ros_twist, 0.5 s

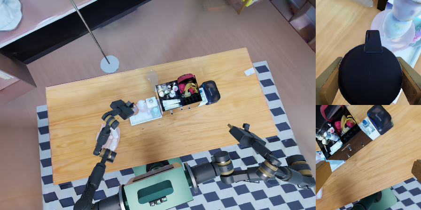R 182 -501 489, 58 -1 -82, -52 -77 -36, 72. L 553 29 195, 27 -50 -82, -87 -48 1, 43. Camera 227 -75 1475, 21 -7 -98, -31 -95 0

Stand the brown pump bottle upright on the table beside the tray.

right_twist: {linear: {x: 0.000, y: 0.000, z: 0.000}, angular: {x: 0.00, y: 0.00, z: 0.00}}
right_gripper: {position: 0.072}
left_twist: {linear: {x: 0.004, y: 0.054, z: 0.085}, angular: {x: 0.00, y: 0.00, z: 0.00}}
left_gripper: {position: 0.034}
